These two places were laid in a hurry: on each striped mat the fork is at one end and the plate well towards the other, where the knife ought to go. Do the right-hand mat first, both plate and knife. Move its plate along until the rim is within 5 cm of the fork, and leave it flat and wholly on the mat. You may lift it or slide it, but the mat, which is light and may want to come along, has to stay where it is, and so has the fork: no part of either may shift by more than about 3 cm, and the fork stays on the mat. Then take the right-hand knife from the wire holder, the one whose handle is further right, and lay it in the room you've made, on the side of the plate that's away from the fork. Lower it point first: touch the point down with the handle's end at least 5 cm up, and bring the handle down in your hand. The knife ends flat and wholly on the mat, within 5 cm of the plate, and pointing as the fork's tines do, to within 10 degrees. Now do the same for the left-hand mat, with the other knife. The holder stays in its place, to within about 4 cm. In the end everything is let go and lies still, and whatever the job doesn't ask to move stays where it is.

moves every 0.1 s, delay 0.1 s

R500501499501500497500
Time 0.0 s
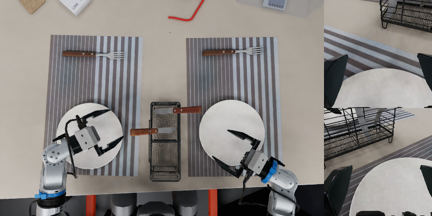C586 R542660234418529550553502585082e572646165 L468662247580540544544510411082e432646182

R500502497503501495500
R499504494506501489486
R499504492510502484486
R499504490512501481481
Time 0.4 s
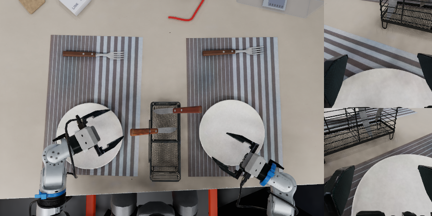C586 R542662232421533552553496584073e571646162 L468662247580540544544510411082e432646182

R500502490513501480488
R501501490513501480483
R502500490513501480488
R503499489513501480483
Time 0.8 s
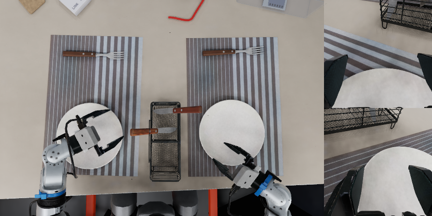C586 R542663228431544557551473582050e571644155 L468662247580540544544510411082e432646182

R503499488513501481488
R505499488513501481485
R506499488513501481490
R508499488512501480490
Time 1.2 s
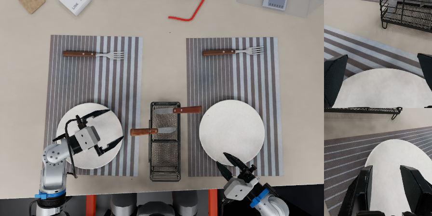C586 R543664223443551565544452576030e568641147 L468662247580540544544510411082e432646182

R509498487512500480494
R511499487512500480500
R512499486512500480500
R515500486512499479500
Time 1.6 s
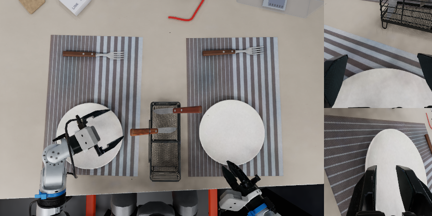C586 R547664219457554572531434568023e564638139 L468662247580540544544510411082e432646182

R516501487511499479500
R519503487510498479500
R521505488509498481500
R515504491506498487500
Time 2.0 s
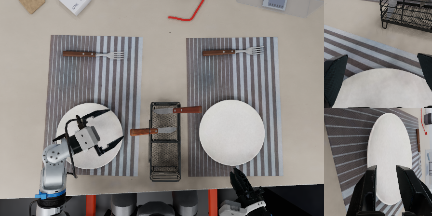C586 R553664214470554579512420559023e559636133 L468662247580540544544510411082e432646182

R513504492504499490500
R513505493503500491500
R514506493503500492500
R511505494502500493500
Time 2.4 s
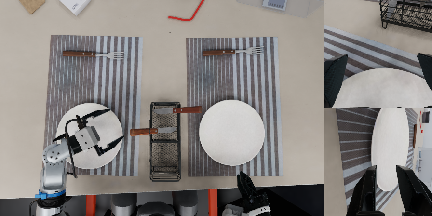C586 R558665212476552582499416554023e557635131 L468662247580540544544510411082e432646182

R510505494501500494500
R506503495500500497500
R507504495500500497500
R507504495501500497500
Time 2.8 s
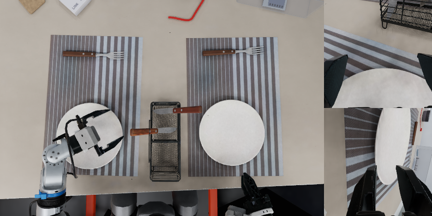C586 R560666211478552583493415552023e557635131 L468662247580540544544510411082e432646182

R509504495501500495500
R507503496501501497500
R504502497
R502502497
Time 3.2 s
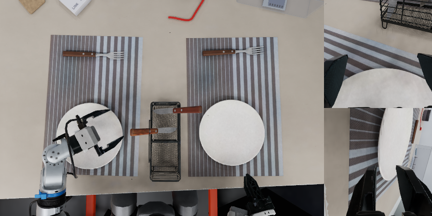C586 R563666210480551583488414550023e556635131 L468662247580540544544510411082e432646182

R501502497
R501502497
R501502498
R501501498
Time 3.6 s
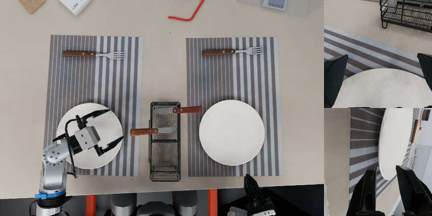C586 R563666210480551584488414550023e556635131 L468662247580540544544510411082e432646182

R501501498
R501501498
R501501497
R501502497
R500501498
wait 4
R500504502499499500500
R500506506
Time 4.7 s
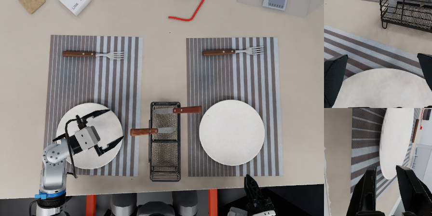C586 R563667210480551584488414550023e556635131 L468662247580540544544510411082e432646182

R501513513498497500500
R501519517498496500500
R500520519497496500500
R499518518497497499500
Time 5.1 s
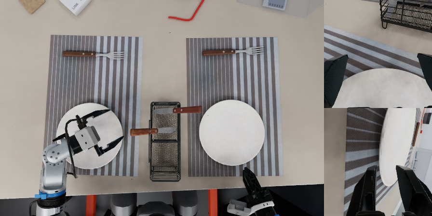C586 R563670215477551583486414549023e560639135 L468662247580540544544510411082e432646182

R497512517497498499500
R496508516
R497506511499500500489
R499506508499500499489
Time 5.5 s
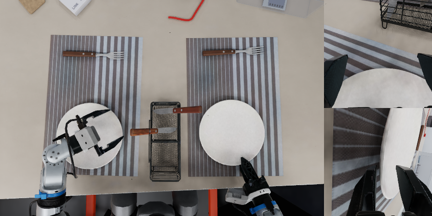C586 R561673221475553581485415551020e563642141 L468662247580540544544510411082e432646182

R500505503499500499491
R500503502
R500501502501500500489
R500500502501500500490
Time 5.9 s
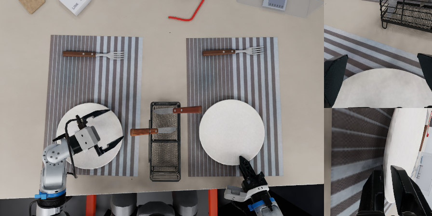C586 R561675222475554581485416552010e563643142 L468662247580540544544510411082e432646182

R500500501500500499491
R500500501500500499491
hold
R500497501502500500492
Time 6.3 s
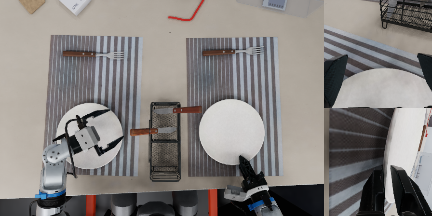C586 R561675223475553581485415551009e563644142 L468662247580540544544510411082e432646182

R500493501504500501492
R500485501509500502492
R501479502513500503492
R501479502512500503493
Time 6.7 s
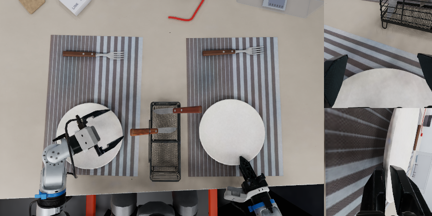C586 R561673222474549584487413547008e562643141 L468662247580540544544510411082e432646182

R501481503511499503494
R500484504509499502493
R499488505507500502494
R499488505506500501494
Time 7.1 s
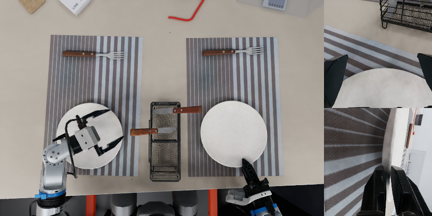C586 R562670221474544586489410542007e561643140 L468662247580540544544510411082e432646182

R499489505505500501494
R498489505505499501494
R498490506505499501494
R498490506505499501494
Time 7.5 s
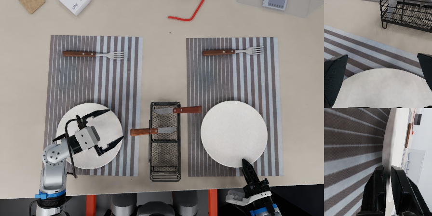C586 R562670221474543586489410542007e561643140 L468662247580540544544510411082e432646182

R499490506505499501494
R499490505505499501494
R499490505505499501494
R498489505505499501494
R498489505505499501494
R498489505505500501494
R498489506505500501494
R498489513506499501494
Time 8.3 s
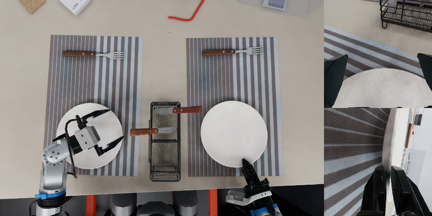C586 R562670221474543586488410542007e561643140 L468662247580540544544510411082e432646182

R499489519505499502494
R499489532505499502494
R500490539504500502494
R500490532504500502494
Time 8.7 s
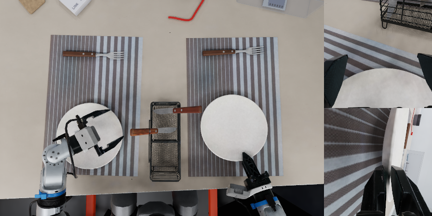C586 R562669228473543586487410541007e563645145 L468662247580540544544510411082e432646182

R500492532503500502494
R500493536503500502494
R500490533505499502494
R501492533504500502494
